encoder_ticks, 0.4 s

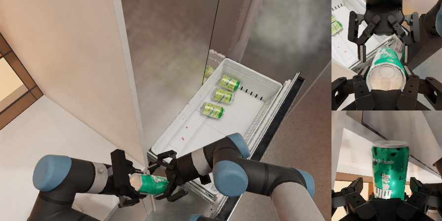R joints -215 -113 151 -91 -39 45, 294 -59 388, 14 85 -50, -99 16 0, 85. L joints -224 -98 142 -157 -120 48, 295 -20 420, -10 -61 -79, -99 15 1, 56. Camera 70 -8 1152, 50 -21 -84, -39 -92 0
-400,766,3767,1013,1603,2561,85,-496,932,3662,256,677,2599,56

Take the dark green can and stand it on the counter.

-460,726,3726,1145,1563,2493,85,-463,879,3641,345,665,2634,30
